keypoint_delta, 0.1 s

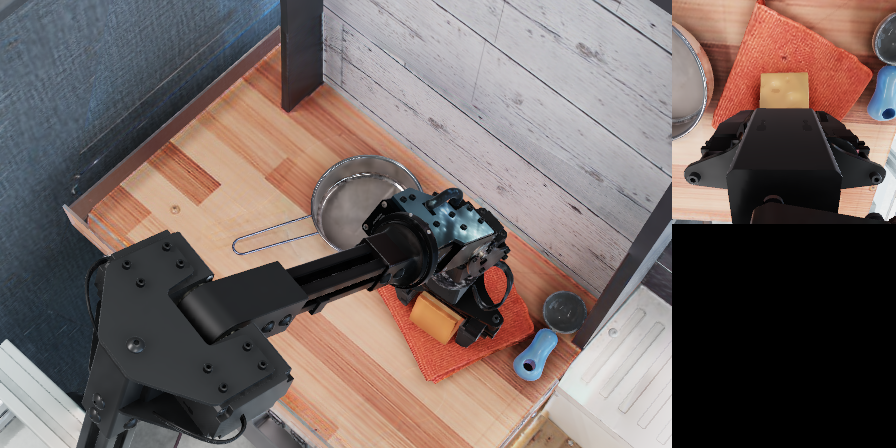R 86 825 299, -1 100 0, 78 1 -62, 50. Camera 854, 0 91 41, 100 0 0

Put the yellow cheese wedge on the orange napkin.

R502478502496500504503500499
